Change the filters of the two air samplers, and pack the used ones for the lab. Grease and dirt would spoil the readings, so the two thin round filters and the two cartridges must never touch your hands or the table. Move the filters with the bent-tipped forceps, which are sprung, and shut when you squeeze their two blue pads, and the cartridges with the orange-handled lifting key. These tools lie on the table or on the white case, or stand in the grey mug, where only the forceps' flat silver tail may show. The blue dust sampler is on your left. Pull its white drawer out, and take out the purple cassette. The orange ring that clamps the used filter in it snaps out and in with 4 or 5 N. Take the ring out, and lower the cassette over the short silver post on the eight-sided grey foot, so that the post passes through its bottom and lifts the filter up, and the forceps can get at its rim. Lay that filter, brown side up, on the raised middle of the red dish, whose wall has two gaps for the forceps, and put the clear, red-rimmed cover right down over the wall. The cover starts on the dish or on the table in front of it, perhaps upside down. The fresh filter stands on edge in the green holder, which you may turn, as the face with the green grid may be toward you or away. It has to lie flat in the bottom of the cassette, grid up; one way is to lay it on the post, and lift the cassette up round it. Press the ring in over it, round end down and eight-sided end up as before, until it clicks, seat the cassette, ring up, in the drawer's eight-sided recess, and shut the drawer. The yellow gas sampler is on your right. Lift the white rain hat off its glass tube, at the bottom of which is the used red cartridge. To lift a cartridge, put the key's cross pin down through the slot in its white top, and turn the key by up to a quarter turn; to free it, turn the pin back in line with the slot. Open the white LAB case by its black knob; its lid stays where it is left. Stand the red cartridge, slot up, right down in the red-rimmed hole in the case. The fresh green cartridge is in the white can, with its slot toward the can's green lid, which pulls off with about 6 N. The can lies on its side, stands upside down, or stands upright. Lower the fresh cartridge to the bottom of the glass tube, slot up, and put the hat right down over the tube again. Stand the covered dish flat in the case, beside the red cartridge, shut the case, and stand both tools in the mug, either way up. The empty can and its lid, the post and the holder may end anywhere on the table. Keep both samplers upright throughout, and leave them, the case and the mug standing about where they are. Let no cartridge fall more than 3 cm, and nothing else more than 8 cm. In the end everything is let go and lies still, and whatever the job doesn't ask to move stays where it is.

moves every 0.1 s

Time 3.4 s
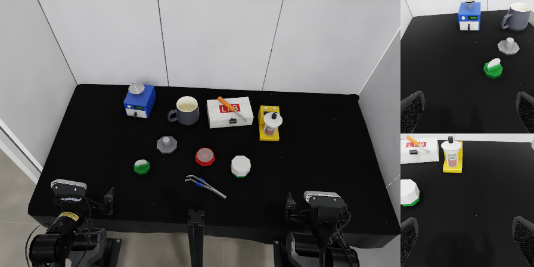C555 R572696333507547588600499492100 L425696345509551585599504487100

R494491512496494499500
R489483524491487498500
R484478534490483497500
R481477538492482497500
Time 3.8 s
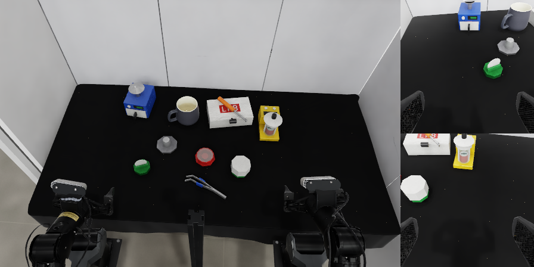C555 R568692340497557582600498505100 L425696345509551585599504487100

R484482532495486497500
R483487532495487498500
R480489535494487497500
R480491535494487497500
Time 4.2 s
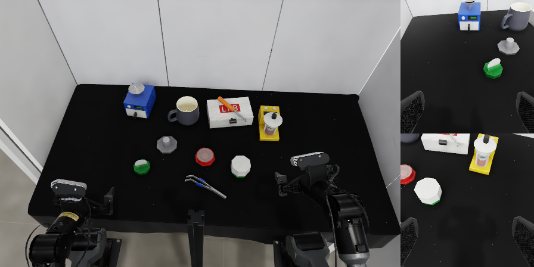C555 R563690349487564576598497519100 L425696345509551585599504487100

R478494535495487497500
R476497536495487497500
R472499537495487497500
R470502536495487497500
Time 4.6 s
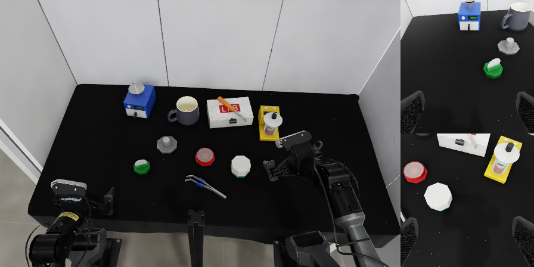C555 R556690360479571567594497533100 L425696345509551585599504487100

R470505535496488497500
R470507534496488497500
R469510532496488497500
R467512530496488497500
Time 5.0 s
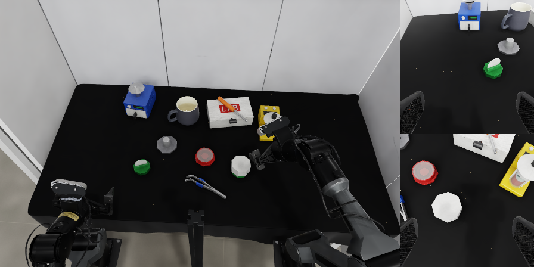C555 R545694372473578557588497547100 L425696345509551585599504487100

R466513528496489497500
R466516526496489497500
R466518524497490498500
R465519523497490498500
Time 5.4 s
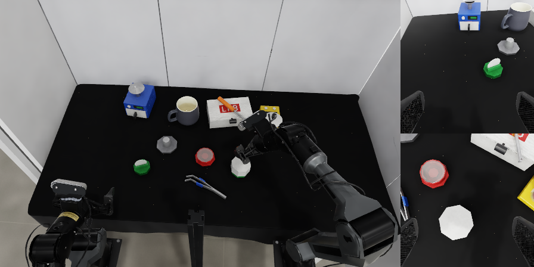C555 R535702379470583547582498557100 L425696345509551585599504487100

R465520521497490498500
R465522519497490498500
R465523518497490498500
R465525515498490498500
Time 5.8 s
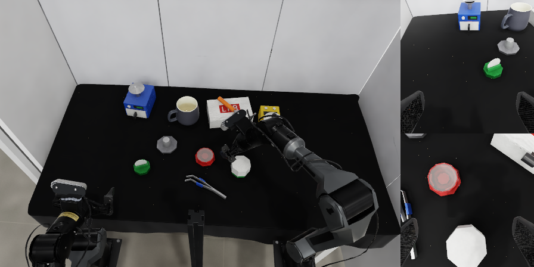C555 R525709384468586539576499565100 L425696345509551585599504487100

R466526513498490497500
R468525511498491498500
R477517509499494499500
R480514507500495499500
